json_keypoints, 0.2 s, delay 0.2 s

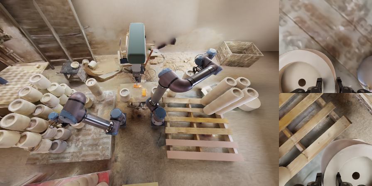R 424 -662 511, -1 0 -100, 71 70 0, 25. L -46 815 160, 0 0 -100, -71 71 0, 26. Camera -356 -5 1403, 52 -1 -86, 0 -100 0
{"right": {"points": [424.3, -663.0, 630.9, 407.6, -678.2, 510.9, 439.6, -646.7, 510.9]}, "left": {"points": [-46.0, 814.4, 279.8, -62.2, 830.8, 159.8, -30.0, 798.5, 159.8]}}

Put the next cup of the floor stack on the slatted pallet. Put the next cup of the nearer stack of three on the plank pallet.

{"right": {"points": [424.3, -664.3, 629.1, 416.6, -670.8, 509.1, 430.8, -656.8, 509.1]}, "left": {"points": [-46.9, 813.1, 276.8, -54.3, 820.2, 156.8, -39.9, 805.7, 156.8]}}
